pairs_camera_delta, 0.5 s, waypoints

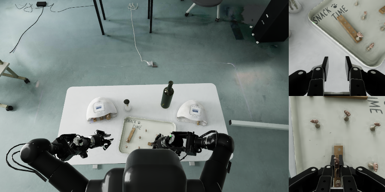R 58 323 1181, -44 30 85, 31 -84 45, 10. L -221 271 1151, 53 4 84, 56 73 -39, 32. Camera 1235, 0 -47 -88

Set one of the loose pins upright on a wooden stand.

R: position x=-1 y=+1 z=+7 rotation rx=+0.6 ry=+0.1 rz=-0.3 grip=+16 | L: position x=+0 y=+0 z=+0 grip=-1
